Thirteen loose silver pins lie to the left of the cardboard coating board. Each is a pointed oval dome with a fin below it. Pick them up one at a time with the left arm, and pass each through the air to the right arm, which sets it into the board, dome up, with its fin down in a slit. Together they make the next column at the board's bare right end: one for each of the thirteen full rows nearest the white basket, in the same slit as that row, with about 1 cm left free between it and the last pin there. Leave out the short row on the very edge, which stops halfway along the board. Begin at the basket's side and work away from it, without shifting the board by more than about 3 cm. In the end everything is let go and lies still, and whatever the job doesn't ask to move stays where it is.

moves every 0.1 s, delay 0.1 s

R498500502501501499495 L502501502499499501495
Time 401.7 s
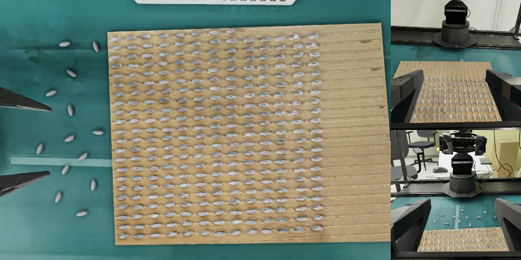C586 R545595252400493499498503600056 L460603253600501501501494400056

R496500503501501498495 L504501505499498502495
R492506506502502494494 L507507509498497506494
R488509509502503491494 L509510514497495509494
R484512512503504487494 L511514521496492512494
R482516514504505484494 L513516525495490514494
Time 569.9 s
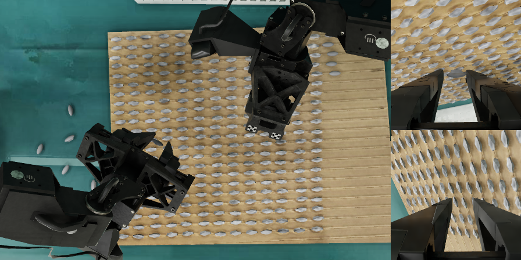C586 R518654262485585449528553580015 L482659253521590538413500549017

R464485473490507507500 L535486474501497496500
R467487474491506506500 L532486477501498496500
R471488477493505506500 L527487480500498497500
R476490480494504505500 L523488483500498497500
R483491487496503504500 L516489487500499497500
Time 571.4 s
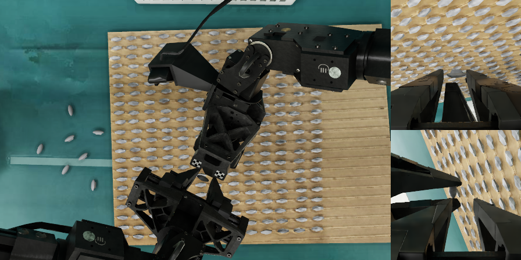C586 R500652246470573438534569564015 L498656241521589541411500545017

R499496499 L501494498
R499495498 L502494499
R498495498 L501494499
R499495498 L501494498
R499495498 L501494498
R499495497 L502493499
R499495498 L501494498
R499495498 L502493498
R498494498 L502493498
R498495498 L501493498
R499495498 L501494498
R498495497 L502493498
R498495498 L502493499
R499495498 L501494498
R499495498 L502493499
R498494498 L502494499
R499495498 L502493498
R499495498 L501493498
R499495497 L502493498
R499495497 L502494499
R498495498 L502493498
R499495498 L501493498
R498494498 L502494499
R498495498 L502493498
R499495498 L502493498
R498496498 L502494500
R498496498499499502500 L502495503501499498500
R498495498 L503492505503499497500
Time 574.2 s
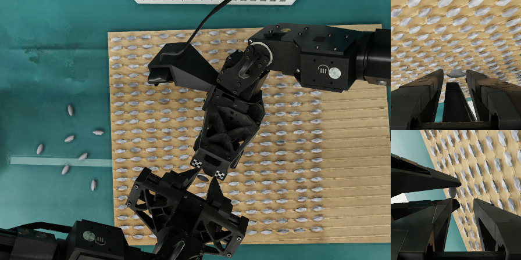C586 R500652246470573438534569565015 L498656241521589541411500545017

R499497498 L504491507504499496500
R498496499 L505490508504499496500
R499497499 L504490508504500497500
R499497499 L504490508504500497500
R499497499 L504491506503499497500
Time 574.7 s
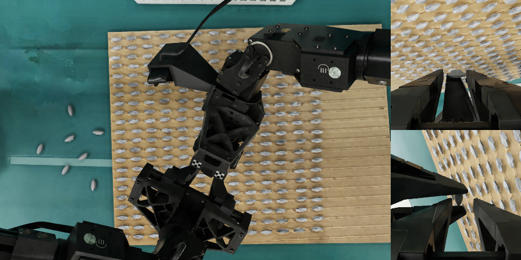C586 R500652246470572438533569564015 L500654244523585547411500545017

R499497499 L503491505503499497500
R499498499 L504491506503499497500
R499497499 L503491504502499497500
R499497499 L502492502
R499497499 L502493501
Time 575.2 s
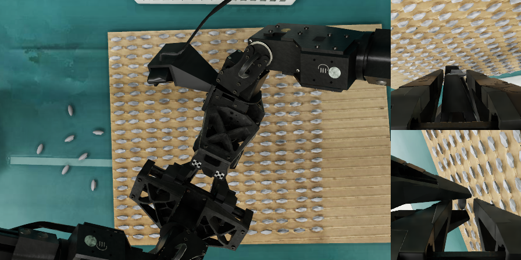C586 R500652246470572438533569564015 L500653245524584549410500544017

R499497499 L502492501
R498497499 L502492501
R499497499 L502492501
R499497499 L501493501
R499497499 L502492501
R499497499 L502493501
R499497499 L502493501
R499497499 L502493501
R499497499 L502493501
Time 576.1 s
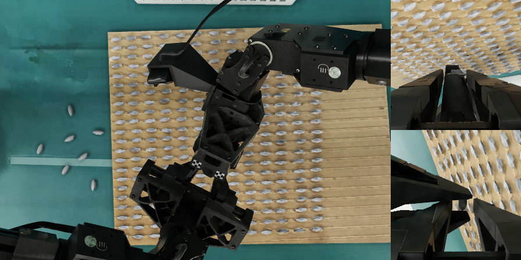C586 R500652246470572438533569564015 L500653245524583550410500544017

R499497499 L502493501
R499497499 L501493501
R499497500 L501493501
R499497499 L501494500
R499497499 L501494500
R499498500 L501494501
R500498500 L501494500
R499498499 L501494501
R499497500 L501494500
R499498500 L501495500
R499498500 L501494501
R499498500 L501494500
L501494501
R500498500 L501494500
R500498500 L501495500
R499499500500500501495 L501495500
R500498500500500501495 L501495500
R500498500500500500495 L501494500
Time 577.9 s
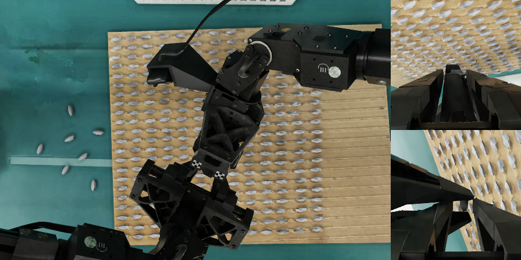C586 R500652246470572437532570564012 L500653245525583550410500544017

R500499499500500500495 L501495500
R499498499500500500495 L501495500
R500499500500501500495 L501495500
R500498499499501500495 L501495500
R499498499499500500495 L501495500
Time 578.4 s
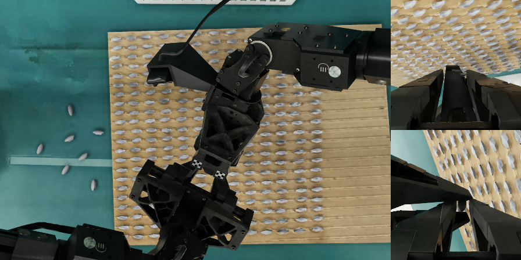C586 R500652246470572438532569565006 L500653245525583550410500544017

R500499499500501500507 L501495501
L501495500
L501496500
L501495501
R499498499 L501495500
L501495500
R500498499 L502495500
L501496500
L502495500
R500498498 L502495500
L501496500
L501496500
L502496500
R500499499 L502496500
L502496500
R500499498 L502496500
R500499499 L502495500
R500498498 L502496500
R501498498 L502496500
R501499498 L502496500
R501499498 L502496500
L502496500
R500499498 L502495500
R501499499 L502495500
R501499498 L502495500
R501498499 L502495499
R501498499 L502495499499501499514
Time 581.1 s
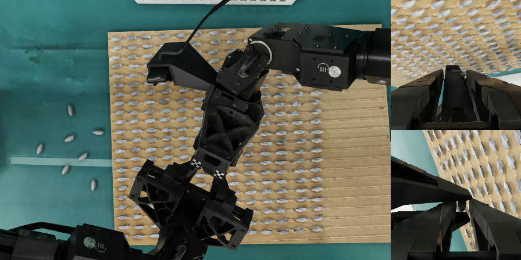C586 R499652246469572438533569564006 L500653245524583550410500544017

R501498498 L502496500499501499508
L502496500
R501499501 L501496500
R501499502 L502495500
R501499502 L501495499
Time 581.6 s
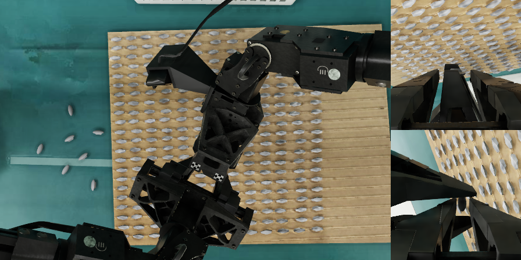C586 R499652245469572438532570564006 L500653246524583550410500544026

R502499502 L502495499
R502496506 L500494496
R502492510 L499492492
R510490519502500500500 L493492493498500499500
R516488525503499499500 L487493493498499500500
R525493532506497498500 L476499499497496501500
R535502537508494495500 L466507502496493503500
R527504528506495496500 L473506502496495502500
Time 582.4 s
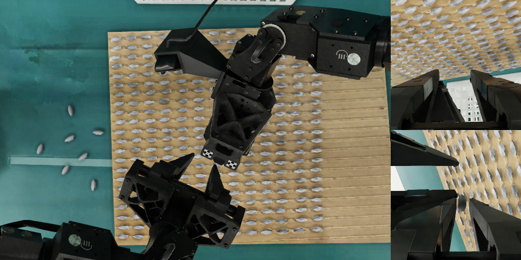C586 R505648251472575440531567568006 L496651246522584550408501540026

R527507525507495497500 L473507504496495501500
R531510527509494496500 L468510508495493501500
R535512529511493495500 L463513510495491502500
R536512532511493496500 L462514511494491502500
R536513529511492496500 L461515511494491502500
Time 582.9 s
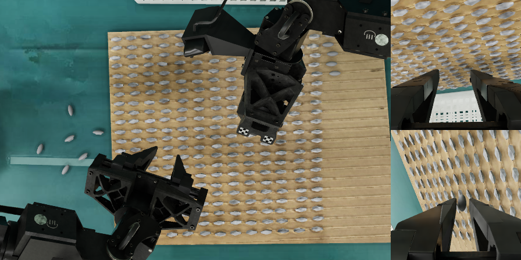C586 R516651261482583447527556579006 L482656249515587547405500530026

R536514528512492496500 L461514512494490501500
R525510520508495497500 L473510507496494501500
R525510519508495497500 L472510507496494501500
R529512519510494497500 L467513508495492501500
R532514521511493496500 L463515510495491501500
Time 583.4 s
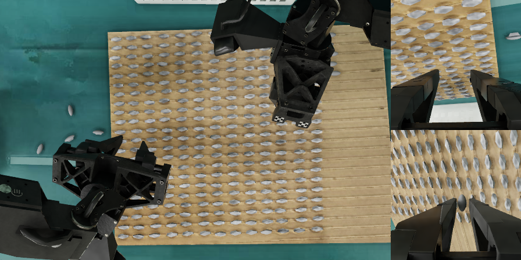C586 R528655269490590458519543588006 L469661254509590542402501518026

R536516521514491496500 L462517510495491501500
R539518520516489496500 L462519510495491501500
R529514514511492497500 L474514506496494501500
R528515512511492498500 L481515504497496502500
R531516512513491498500 L485517503498498502500
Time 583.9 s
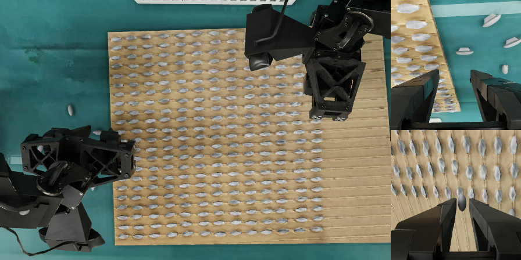C586 R540660276497597476508524597006 L456666258504593538400502507026

R526513509510493498500 L487515502499498502500
R523514506509493497500 L491513501
R521515505509494497500 L493511501
R517513504507495498500 L493510500
R513513503504497498500 L494508500
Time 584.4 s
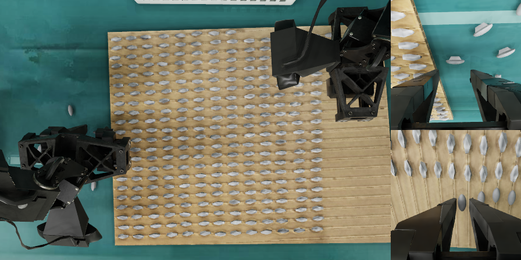C586 R549664279499600490498509600006 L454669258504593537400502505026

R512515502503498497500 L494507500
R511515502502498497500 L494506500
R509513501501499497500 L496504500
R509512501500500497500 L498502499499500501500
R508511500500500496500 L499502500
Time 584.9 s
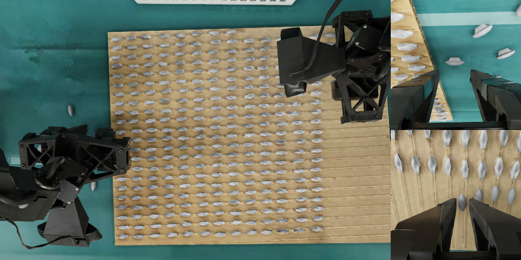C586 R551667279498600495495505600006 L454670258504593537400502505026

R507510501500499496500 L499502499
R507509500499500496500 L499502499
R505505502500500498500 L499502498
R503504502 L499502499
R503503502
R503503502 L499502499
R502503502
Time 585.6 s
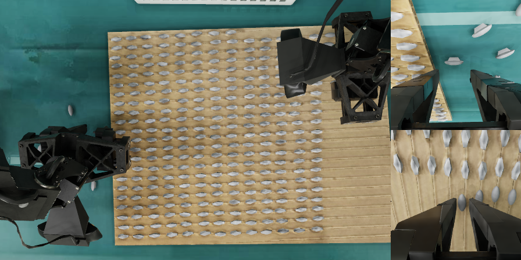C586 R551668279499600495495505600006 L454670259503593536400502504026

R502503502 L499502499
R502503503
R502503503
R501503502
R501503503
R502503503
R502503503
R502503503
R502503502
R501503503
R502503503
R502503503
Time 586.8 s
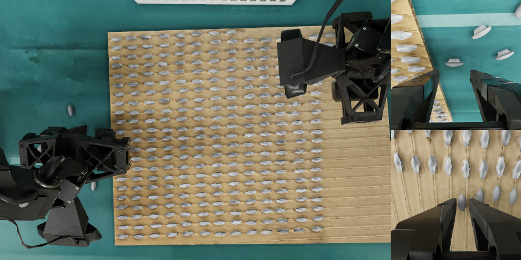C586 R551668279499600495495505600006 L454670258503593536400502505026

R502503503
R501503503
R502503503
R502503503
R502503503
R502503503
R502503503
R502503503
R502503503
R502503503
R502503503
R502505502 L500502501
R503507502501501497500 L500504501501501501500
R503509503501501497500 L500507502
R503511503500500497500 L500507503
R503512503500500497500 L500508502501500501500
R504512503500500496500 L499508501
R505512503500500496500 L499506501
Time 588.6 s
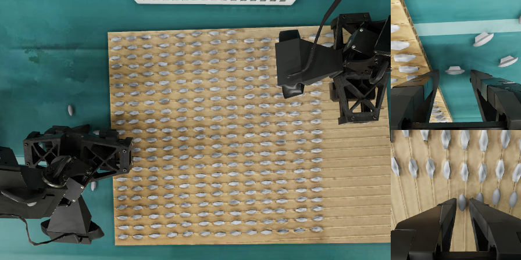C586 R551669279500600495496505600006 L454673259502593537400500506026

R504512502499499497500 L499504500
R504510502499499497500 L499504501
R504508502500500497500 L499504500
R504506502 L498504500
R503505503 L499503500
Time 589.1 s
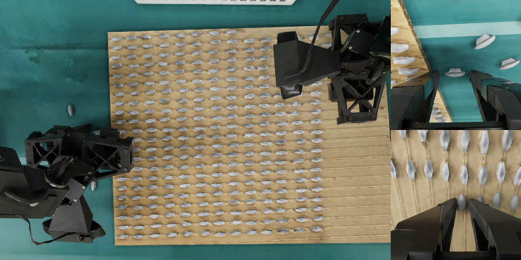C586 R551670279500600495496505600006 L454673259502593537400500506026

R503505502 L499503500
R503505503 L498504500
R503505502 L499503500
R503505503 L499503500
R503505502 L498504500
R503505502 L499504500
R503505503 L498504500
R502505502 L499503499
R503505502 L499503500
R503505502 L499503500
R503505503 L498504500
R501505502 L499504500
R502504502 L499503500
R503505503 L499503500
R502505503 L499503500
R503505503 L499503500
R502505503 L499503500
R503505503 L498504500
R503505502 L499503500
R502505503 L499503500
R503505503 L498504500
R502505503 L499503500
R502505503 L499504500
R502505503 L499504500
R502504503 L499503500
R503505503 L499503500500499501495
R503505504501500498500 L499503500500499501495
R503506504 L499504500500499501494
R504508503 L500503500500500500494
R505509503500501497500 L499503500500500500494
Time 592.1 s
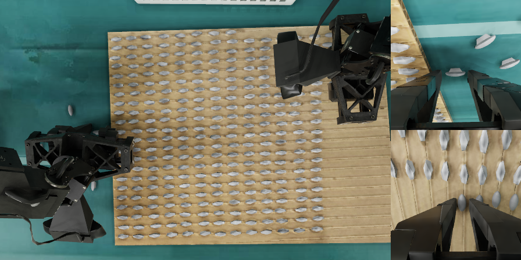C586 R551670280500600496496504600006 L454673259502593538400500506019

R506510503500500496500 L498503500500499500494
R507510502499500496500 L498504499500499501494
R506508502500500496500 L498503499500499501495
R505506502500500497500 L498503499500499500495
R504504502 L498502499499499500507
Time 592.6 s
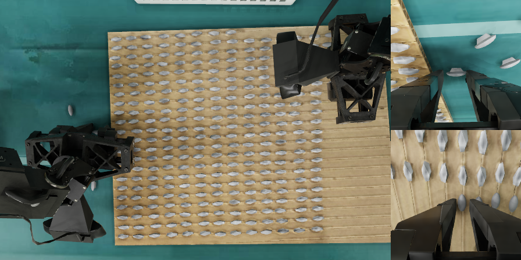C586 R551671280501600496496504600006 L454673259502593538400500506017

R504504503 L498503499
R504505502 L498503499
R504505502 L498503499
R504505502 L498503499
R504505502 L498503499
R504505503 L497504499
R504505502 L498503499
R504505503 L498503499
R504505502 L498503499
R504505502 L498503499
R504505502 L498503499
R505505503 L498503499
R503505503 L499503499
R504505503 L498503499
R504505503 L498503499
R503504503 L498503499
R504505503 L498503499
R503505502 L498503499
R503505503 L498503499
R504505502 L498503499
R504505503 L498503499
R504505502 L498503499
R504505503 L498503499
R504505503 L498503499
R504505502 L498503499
R504505502500500498514 L498503499
R504505503 L498503499
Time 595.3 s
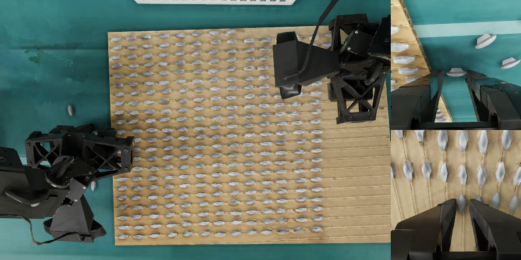C586 R551671280501600496496504600008 L454673259502593538400500506017

R503504503500500498496 L498502499
R505505503500500498494 L498503499
R504505503 L498503499
R504505503 L498503499
R505505503 L498503499
